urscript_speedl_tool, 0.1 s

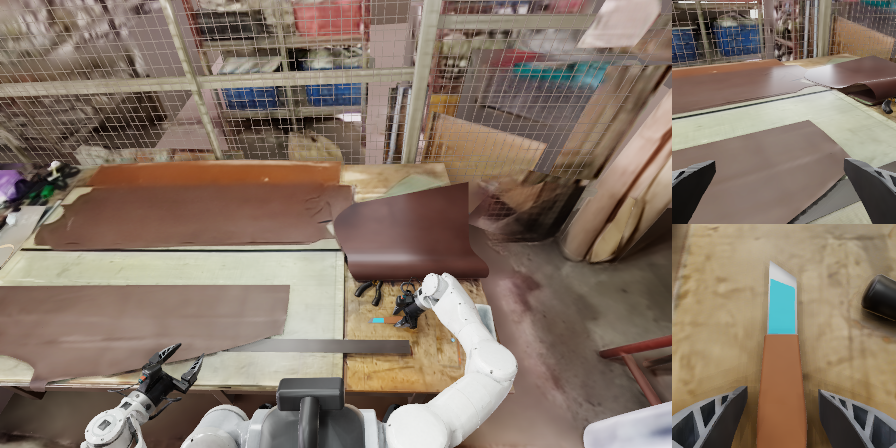R 197 1161 596, -50 87 1, 1 0 100, 44. L -461 951 389, 38 27 88, 91 2 -40, 80. Camera 1154, -2 73 69, 100 3 0

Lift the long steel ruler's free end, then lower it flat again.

speedl(in_tool([0.091, -0.013, -0.155, -0.03, -0.03, -0.03]), a=5) # right
rq_move(110) # right
speedl(in_tool([0.000, 0.000, 0.000, 0.00, 0.00, 0.00]), a=5) # left
rq_move(0) # left
